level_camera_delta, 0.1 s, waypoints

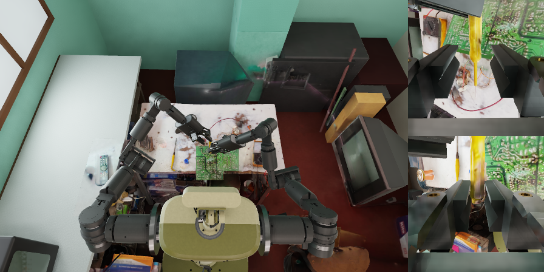R 55 1165 570, -57 81 13, 81 58 -3, 14. L 24 1147 621, 55 83 -7, -83 55 -8, 32. Camera 1375, 1 87 49, 100 -1 0

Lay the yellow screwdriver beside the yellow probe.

R500500500500500500493 L508508500501501501502
